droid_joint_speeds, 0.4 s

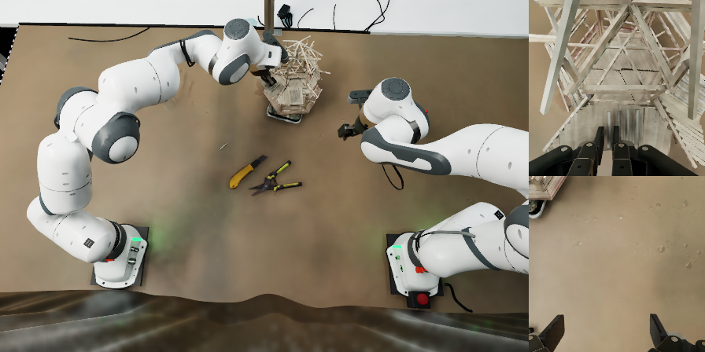R joints 37 -16 -6 -152 -5 141 28, 369 -308 188, 10 1 -100, 12 -99 0, 90. L joints -31 35 -13 -88 7 138 8, 585 8 198, 17 -23 -96, -80 -60 0, 13. Camera -149 -15 1273, 32 2 -95, 3 -100 -1

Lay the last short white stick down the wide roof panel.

[0.00, 0.00, 0.00, 0.00, 0.00, 0.00, 0.00, 0.00, 0.03, -0.14, -0.01, -0.15, -0.02, 0.02, 0.01, 0.87]
